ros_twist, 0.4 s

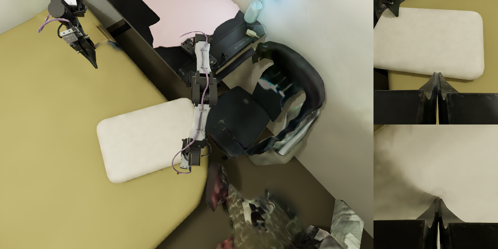R -374 -616 99, -18 14 -97, -53 82 22, 0. L -421 -105 413, -36 -89 -29, -92 39 -6, 0. Camera -538 -662 1111, 25 11 -96, 65 -76 8

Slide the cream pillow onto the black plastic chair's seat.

right_twist: {linear: {x: -0.002, y: -0.027, z: 0.011}, angular: {x: -0.04, y: -0.03, z: -0.05}}
right_gripper: {position: 0.000}
left_twist: {linear: {x: 0.000, y: 0.022, z: 0.062}, angular: {x: -0.09, y: 0.06, z: 0.06}}
left_gripper: {position: 0.000}
